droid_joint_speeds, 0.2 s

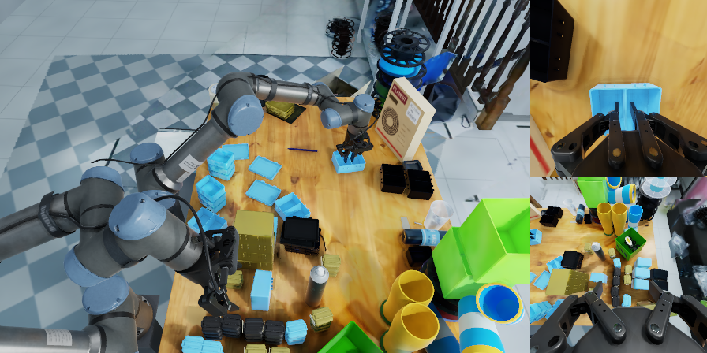R joints -72 -53 -112 -77 81 16, 369 -330 428, 48 -2 -88, -3 -100 1, 88. L joints -70 -141 -61 -68 90 100, 791 406 35, 0 0 -100, -99 -16 0, 25. Camera 426 -635 1159, 0 64 -77, 100 0 0

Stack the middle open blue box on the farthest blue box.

[0.00, 0.00, 0.00, 0.00, 0.00, 0.00, 0.00, 0.00, 0.06, 0.04, -0.09, 0.00, 0.00, 0.73]
